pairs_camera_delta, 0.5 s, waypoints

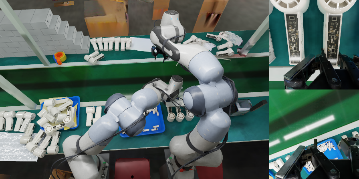R 174 -207 1120, -5 58 82, 94 31 -16, 56. L 273 128 1288, 1 58 82, -100 5 -2, 26. Camera 1192, -1 -52 -86

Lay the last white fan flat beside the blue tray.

R: position x=-1 y=-1 z=+0 rotation rx=-0.1 ry=-0.1 rz=+0.1 grip=+1 | L: position x=+1 y=-2 z=-4 grip=+18
